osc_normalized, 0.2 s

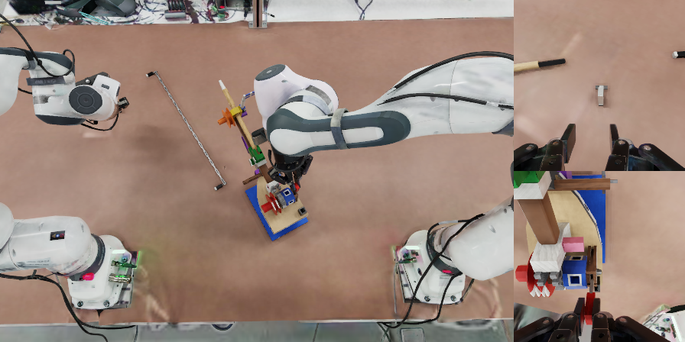R 175 -89 209, -45 -22 -87, 46 -89 -1, 10. L 491 528 103, 44 27 -86, 48 -88 -3, 37. Camera -85 18 1042, 34 0 -94, -1 -100 -1

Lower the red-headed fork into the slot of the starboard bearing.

[0.000, 0.000, 0.000, -0.002, -0.001, -0.003, 1.00, 0.031, 0.017, -0.016, 0.011, -0.022, -0.035, 0.13]
